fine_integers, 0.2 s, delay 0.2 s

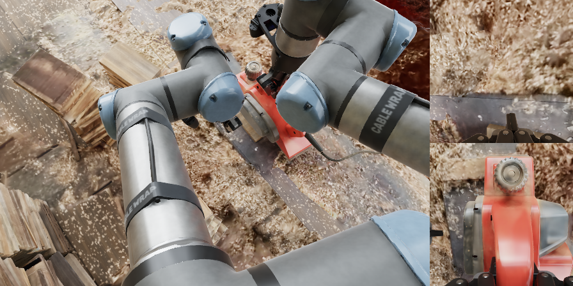R 569 103 157, -1 -1 -100, 45 -89 0, 33. L 524 219 66, -18 -25 -95, 85 45 -27, 0. Camera 194 281 811, 37 -3 -93, -9 -100 0
56895,10272,15686,30515,7342,-174,3278,52433,21932,6551,-15559,-26537,4752,0

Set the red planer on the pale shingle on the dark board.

57632,11368,15422,30520,7627,-22,0,52410,21926,6542,-15559,-26539,4754,0
